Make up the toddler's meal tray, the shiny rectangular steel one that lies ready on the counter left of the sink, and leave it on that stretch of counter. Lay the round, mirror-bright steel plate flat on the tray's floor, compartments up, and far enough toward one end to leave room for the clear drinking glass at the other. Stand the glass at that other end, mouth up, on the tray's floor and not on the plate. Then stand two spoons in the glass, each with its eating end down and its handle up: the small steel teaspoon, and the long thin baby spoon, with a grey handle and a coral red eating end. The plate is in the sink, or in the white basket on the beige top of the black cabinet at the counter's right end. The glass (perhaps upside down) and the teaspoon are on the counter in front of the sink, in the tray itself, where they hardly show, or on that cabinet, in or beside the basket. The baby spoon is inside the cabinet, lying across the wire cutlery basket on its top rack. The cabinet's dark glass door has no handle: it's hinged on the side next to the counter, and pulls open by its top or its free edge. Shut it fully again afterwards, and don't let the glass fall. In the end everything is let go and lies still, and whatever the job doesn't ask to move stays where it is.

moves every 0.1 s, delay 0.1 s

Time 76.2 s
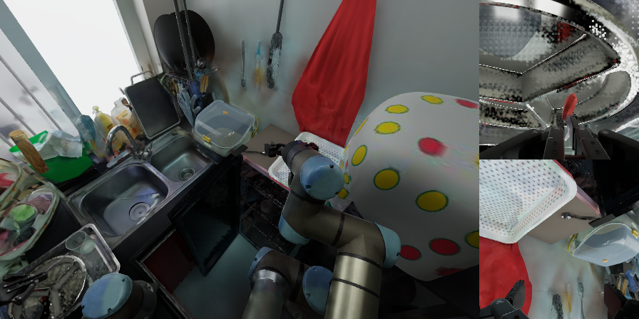C549 R538619375496553585400499496088 L321713297544561566417500555009

L500503500
L501503500
L501503500
L501503500
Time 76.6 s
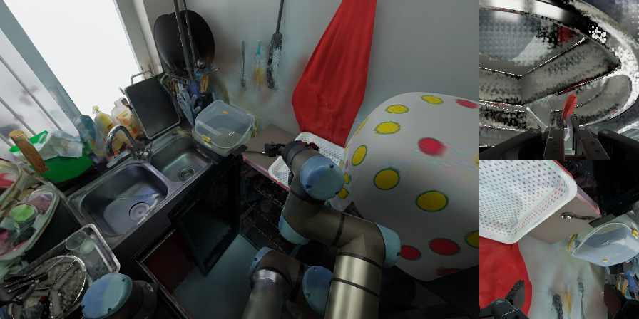C549 R538619375496553585400499496088 L321714297544561566417500555009

L500503500
L500503500
L500503500
L500502500
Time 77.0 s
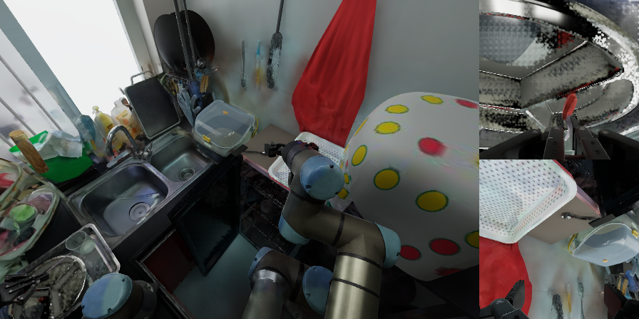C549 R538619375496553585400499496088 L321715297544561566417500555009

hold
hold
hold
L501501500500500500518
L500500500500500500518
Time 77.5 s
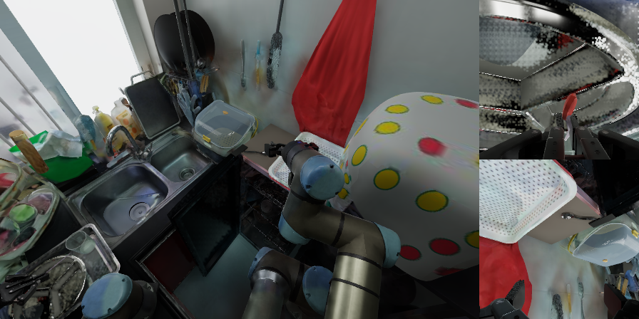C549 R538619375496553585400499496088 L321715297544561566417500555009

L500500500500500500518
L500500500500500500506
hold
hold
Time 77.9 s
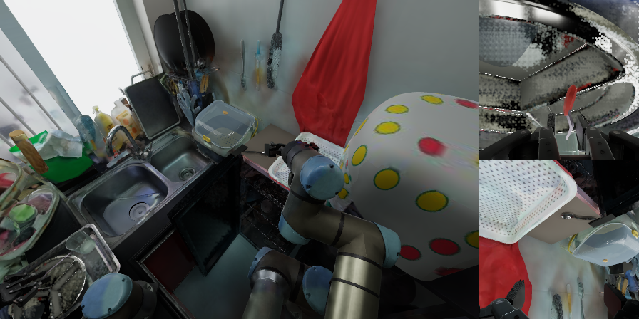C549 R538619375496553585400499496088 L321715297544561566417500555027

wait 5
L501500501493499504500
L502500503487499509500
L502499504482499513500
L501499503482500513500
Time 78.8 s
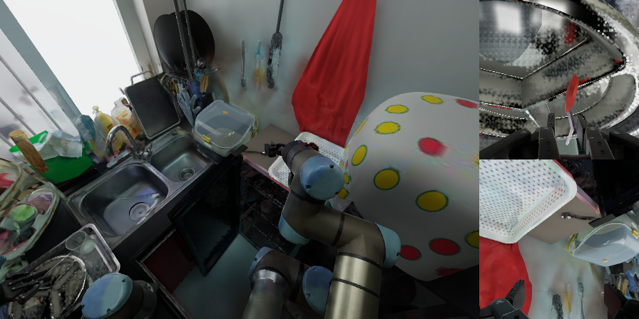C549 R538619375496553585400499496088 L322716298537573557416500555027

L501500503482500512500
L502500503482500512500
L502500503482499513500
L502500503482499513500
